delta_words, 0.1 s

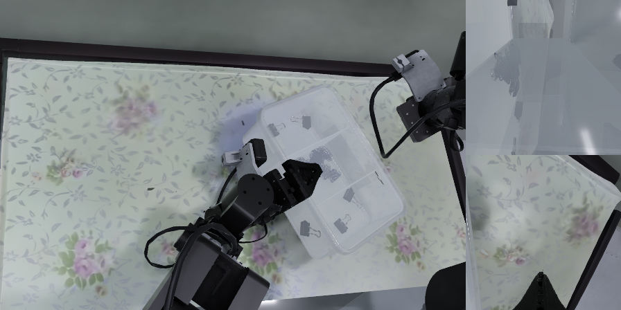R 535 697 363, 22 92 33, 80 -36 47, 0. L 362 795 257, 83 23 51, 19 -97 13, 89. Camera 872, 27 90 33, 96 -29 0

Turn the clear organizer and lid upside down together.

R left 2 down 4 near 6 tipnear 2 tipleft 1 L right 2 up 25 away 1 tipaway 1 tipright 2 close 41
